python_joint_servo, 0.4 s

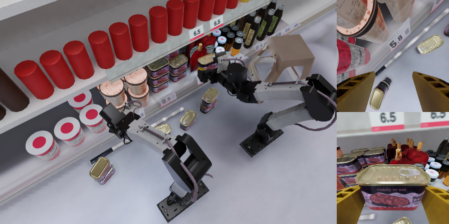R joints 17 68 26 30 21 7, 369 -182 293, 98 -8 -20, -10 -99 -6, 92. L joints 14 85 61 -41 16 57, 344 275 220, 46 -15 -87, -66 -71 -22, 73. Camera -108 379 1060, 43 -30 -86, -57 -82 0
right.servo_j([0.296, 1.184, 0.452, 0.520, 0.373, 0.130])
right.gripper.move(0.092)
left.servo_j([0.250, 1.487, 1.057, -0.711, 0.272, 0.995])
left.gripper.move(0.073)

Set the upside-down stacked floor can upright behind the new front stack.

right.servo_j([0.363, 1.356, 0.498, 0.723, 0.435, 0.068])
right.gripper.move(0.069)
left.servo_j([0.400, 1.659, 1.279, -0.923, 0.271, 1.322])
